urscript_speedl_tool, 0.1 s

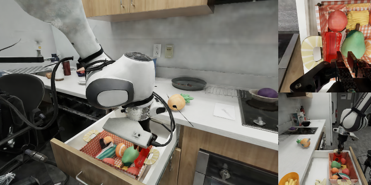R -8 379 431, -2 98 21, -88 -11 46, 17. Camera 551, 0 36 93, 100 1 0

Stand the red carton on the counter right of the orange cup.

speedl(in_tool([0.000, 0.000, 0.054, 0.00, 0.00, 0.00]), a=5)
rq_move(214)
